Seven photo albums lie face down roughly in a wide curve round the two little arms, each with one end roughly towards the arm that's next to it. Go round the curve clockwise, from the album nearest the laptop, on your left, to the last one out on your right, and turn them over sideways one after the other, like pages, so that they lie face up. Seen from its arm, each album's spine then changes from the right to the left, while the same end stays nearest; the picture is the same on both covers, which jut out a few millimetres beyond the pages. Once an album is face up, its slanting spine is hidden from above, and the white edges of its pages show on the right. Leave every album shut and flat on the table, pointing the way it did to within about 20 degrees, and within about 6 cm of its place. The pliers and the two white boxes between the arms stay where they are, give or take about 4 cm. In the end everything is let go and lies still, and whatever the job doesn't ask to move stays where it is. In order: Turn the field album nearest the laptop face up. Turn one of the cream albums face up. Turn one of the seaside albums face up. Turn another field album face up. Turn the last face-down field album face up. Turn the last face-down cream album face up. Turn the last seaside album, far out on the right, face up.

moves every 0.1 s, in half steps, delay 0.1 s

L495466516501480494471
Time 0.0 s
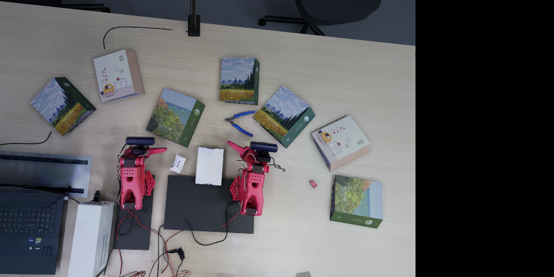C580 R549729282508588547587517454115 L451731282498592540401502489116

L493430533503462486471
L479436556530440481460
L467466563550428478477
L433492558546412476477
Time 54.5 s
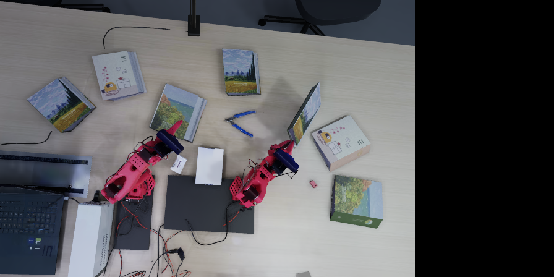C580 R583718289567530568567437462002 L485711292543575551459566437069

R489504515456472454499
R491498515460472457499
R497502514478482478514
R495512512490492501506
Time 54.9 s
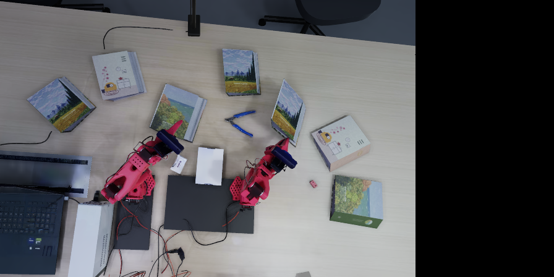C580 R581721290561536570550413501003 L485711292543575551459566437069

R493534511496494504505
R495526510
R493546507496496502500
R495550508500496500500
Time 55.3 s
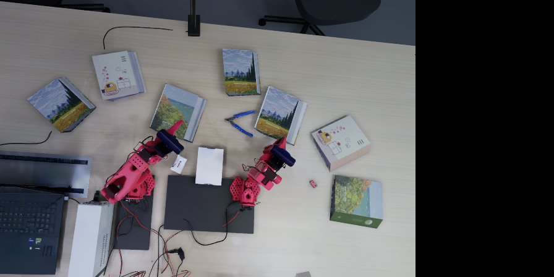C580 R580727291559539571550414506008 L485711292543575551459566437069

R490558503496496502500
R485528493479496516500
R483514487474498522500
R476508480466498527505
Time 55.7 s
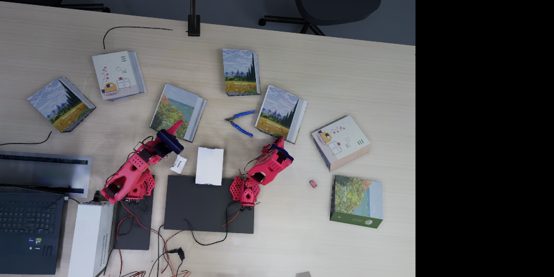C580 R580733293557543570552415509006 L485711292543575551459566437069

R476508478468498527505
R474486474481498516500
R469484465485498511500
R473492470489498509500
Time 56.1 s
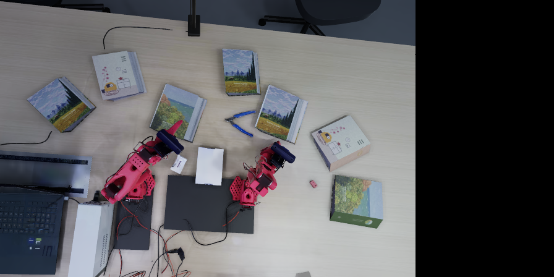C580 R575733287548565559565429526011 L485711292543575551459566437069

R479484484508520525500
R483476493530542542500
R504476524550552544495
R520484546556550541495
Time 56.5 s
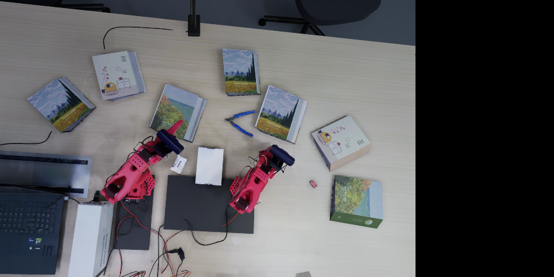C580 R572730285546568558582443503010 L485711292543575551459566437069

R527488556554550547492
R531488558552550550500
R524500544544546548500
R517512533540542547500
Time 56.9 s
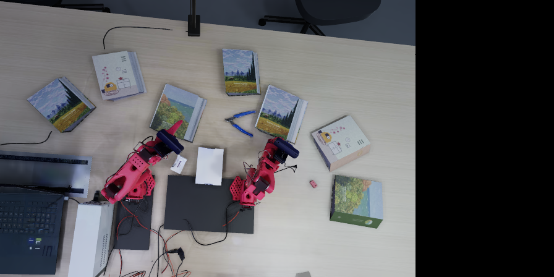C580 R578729294548561563586482452000 L485711292543575551459566437069

R510530519534540545500
R507538515534536541500
R506498505534538539514
R499466494528538544507
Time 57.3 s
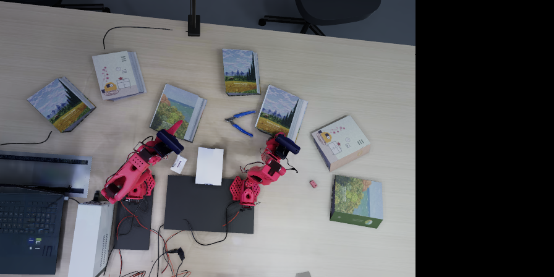C580 R582731299550556566566524429001 L485711292543575551459566437069

R495476490512522527505
R498490498505506506500
hold
hold
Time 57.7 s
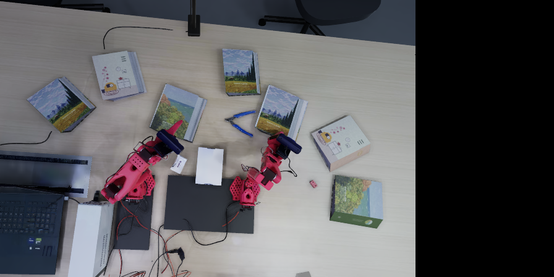C580 R581729298549559564552539424005 L485711292543575551459566437069

hold
hold
R499492506505504508500
R501484510509510515500
R501476534518514527500
